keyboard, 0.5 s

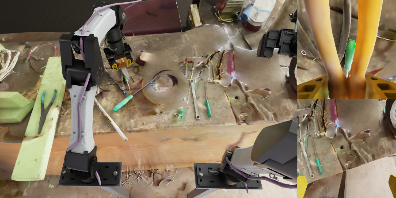R 348 410 369, 12 90 42, 96 0 -27, 94. L -143 640 550, 5 99 -15, 92 1 38, 39. Camera 710, -4 86 51, 100 4 0

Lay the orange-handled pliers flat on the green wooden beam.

L> x39
